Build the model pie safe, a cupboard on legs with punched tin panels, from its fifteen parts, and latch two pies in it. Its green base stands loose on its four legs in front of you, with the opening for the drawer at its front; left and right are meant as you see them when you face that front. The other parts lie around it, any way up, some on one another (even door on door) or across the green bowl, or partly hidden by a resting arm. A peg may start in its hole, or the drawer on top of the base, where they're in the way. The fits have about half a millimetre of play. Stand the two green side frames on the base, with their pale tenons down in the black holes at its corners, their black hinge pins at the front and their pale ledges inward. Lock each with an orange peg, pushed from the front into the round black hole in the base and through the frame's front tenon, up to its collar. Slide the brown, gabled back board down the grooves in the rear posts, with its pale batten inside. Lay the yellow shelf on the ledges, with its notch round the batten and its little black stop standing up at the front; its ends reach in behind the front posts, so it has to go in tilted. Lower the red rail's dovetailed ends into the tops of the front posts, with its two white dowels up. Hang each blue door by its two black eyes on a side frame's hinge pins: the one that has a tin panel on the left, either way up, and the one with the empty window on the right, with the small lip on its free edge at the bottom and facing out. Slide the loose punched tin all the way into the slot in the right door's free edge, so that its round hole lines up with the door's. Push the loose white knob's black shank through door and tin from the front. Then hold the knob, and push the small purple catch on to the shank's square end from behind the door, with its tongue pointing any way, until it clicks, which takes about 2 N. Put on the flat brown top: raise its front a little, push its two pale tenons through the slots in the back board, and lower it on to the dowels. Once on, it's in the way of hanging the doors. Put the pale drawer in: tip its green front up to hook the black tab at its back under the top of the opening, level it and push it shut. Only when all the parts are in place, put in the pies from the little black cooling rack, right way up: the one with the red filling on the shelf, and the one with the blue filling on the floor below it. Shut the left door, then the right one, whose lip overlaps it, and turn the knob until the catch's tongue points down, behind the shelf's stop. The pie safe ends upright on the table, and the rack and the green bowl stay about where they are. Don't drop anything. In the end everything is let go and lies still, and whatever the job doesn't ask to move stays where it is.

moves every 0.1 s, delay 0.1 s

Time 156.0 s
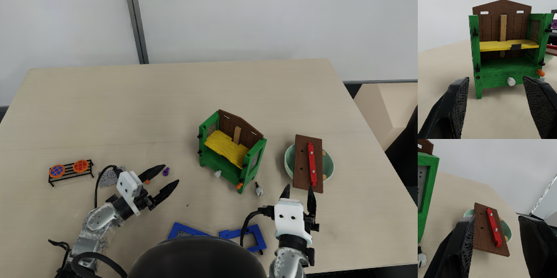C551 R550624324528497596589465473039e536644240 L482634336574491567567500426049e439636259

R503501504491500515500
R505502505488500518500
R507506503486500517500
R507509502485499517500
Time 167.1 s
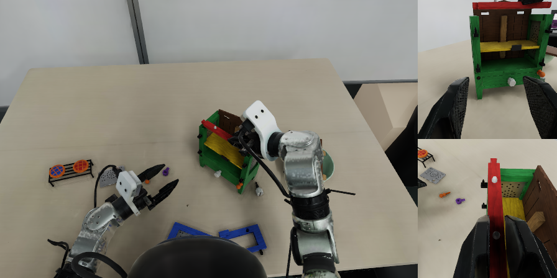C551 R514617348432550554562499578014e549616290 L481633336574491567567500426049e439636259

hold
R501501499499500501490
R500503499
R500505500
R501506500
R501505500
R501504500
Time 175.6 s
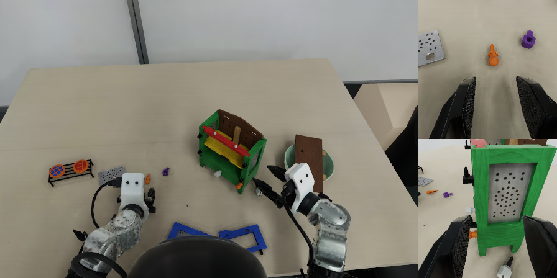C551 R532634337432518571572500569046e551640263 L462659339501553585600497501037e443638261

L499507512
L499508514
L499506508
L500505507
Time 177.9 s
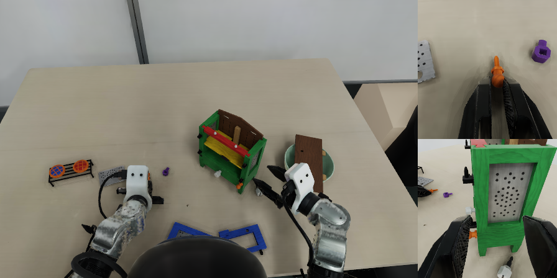C551 R532634337432518571572500569046e551640263 L462662347499552585600500501011e446636266

L514474501503515497490
L523481502504519497490
L528485502504520497490
L532490502504520497490
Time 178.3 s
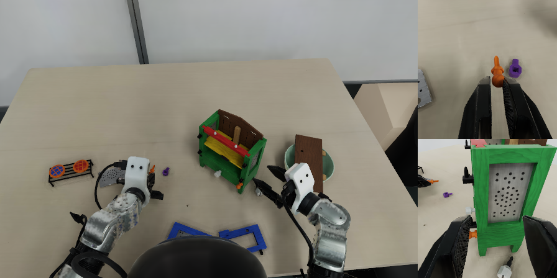C551 R532634337432518571572500569046e551640263 L467654348516548586599497484011e443634268

L530492504505519498490
L530495505505519499490
L530496506505518499490
L519498504503512500490
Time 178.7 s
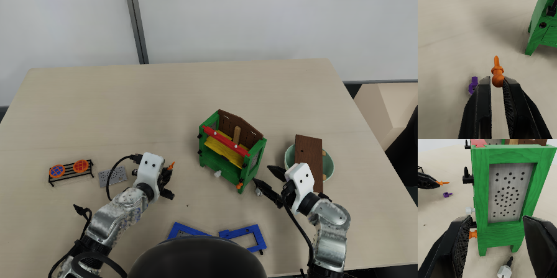C551 R532634337432518571572500569046e551640263 L479651350538543582592496460011e443632271

L517500504503510499490
L517500504503510499490
L517498505503510499490
L512499504502508499490
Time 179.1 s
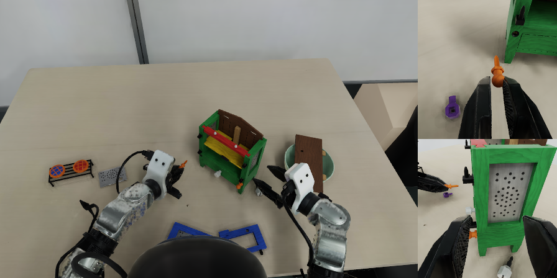C551 R532634337432518571572500569046e551640263 L486651351550539578585496448011e445631274

L510499504502506499490
L508499505502504500490
L508498505501504500490
L507498505501504500490
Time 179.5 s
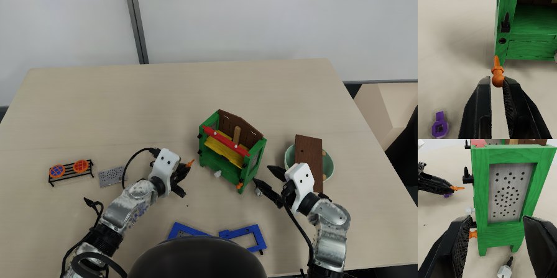C551 R532634337432518571572500569046e551640263 L490651352555537574581497441011e447630276

L507498504501504499490
L507498504501503499490
L505498504
L503498503
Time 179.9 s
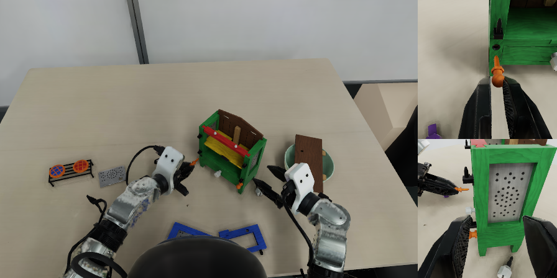C551 R532634337432518571572500569046e551640263 L493651353559537572578496438011e449629278

L501498502
L500497502
L500496502
L500497502
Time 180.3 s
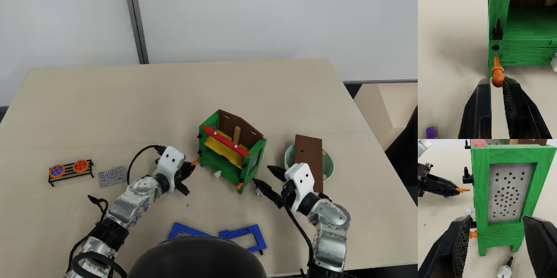C551 R532634337432518571572500569046e551640263 L493652354559537572578496438011e449629278

L500498501
hold
L500498501
hold
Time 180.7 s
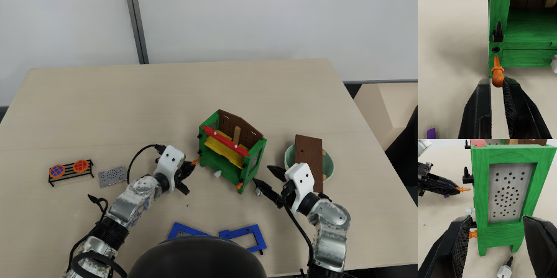C551 R532634337432518571572500569046e551640263 L493651354559536572578497438011e449629279

hold
hold
hold
L501500501501501500490
L502500502
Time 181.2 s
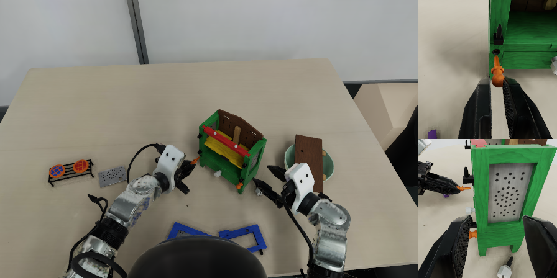C551 R532634337432518571572500569046e551640263 L493651354559536572578497438011e449629279

L503500502
L503500501
L502501501
L502501502
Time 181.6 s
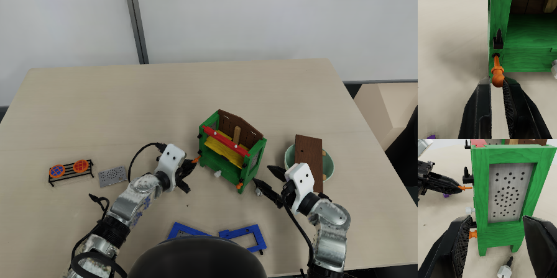C551 R532634337432518571572500569046e551640263 L494650355560535572578497437011e450629279

L502501502
L502501501
L502501501
L503501502
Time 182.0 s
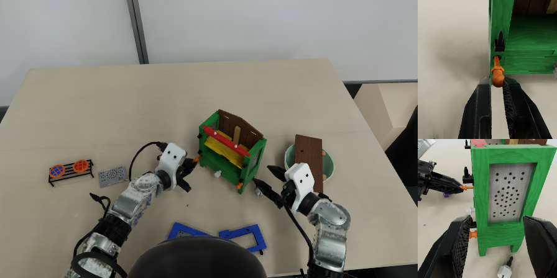C551 R532634337432518571572500569046e551640263 L494651356560535572578497437011e451628280

L504501503
L505501505
L504500504
L504500504
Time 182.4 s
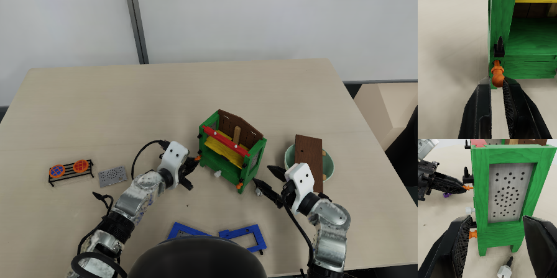C551 R532634337432518571572500569046e551640263 L495651357560535572578497437011e452628281

L505500505
L505500505
L503500503
L501500501
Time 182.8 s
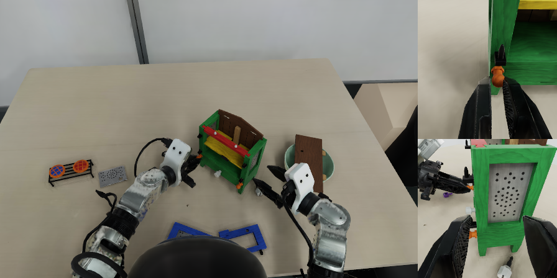C551 R532634337432518571572500569046e551640263 L497651359560536572578497437011e454627283

hold
hold
L501500499501501501523
L501500499501501501523
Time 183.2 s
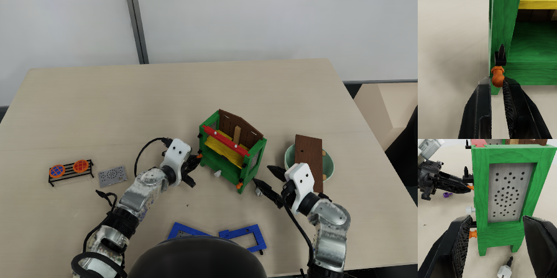C551 R532634337432518571572500569046e551640263 L497651359560535572578497437013e455627283

L501500500500500500517
hold
hold
hold
